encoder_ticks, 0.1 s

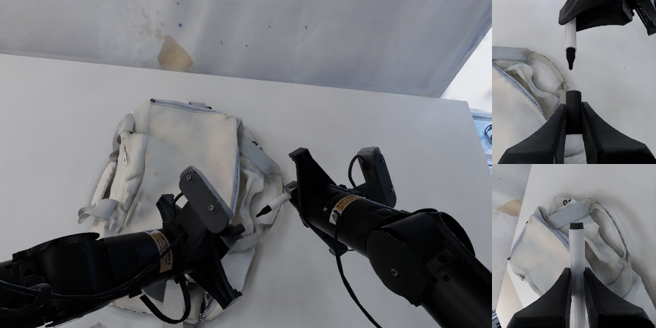R joints 34 79 -55 9 26 75, 314 -76 211, 57 43 -71, -51 -49 -71, 12. L joints -57 73 -51 14 27 -21, 228 15 211, 50 -49 -71, -71 -71 0, 13. Camera 83 -32 640, 53 8 -84, 15 -99 0
2437,2946,1419,2149,2344,2906,12,1397,2882,1469,2209,2354,1811,13

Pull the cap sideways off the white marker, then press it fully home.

2434,2946,1416,2161,2348,2893,0,1398,2872,1478,2208,2356,1809,0
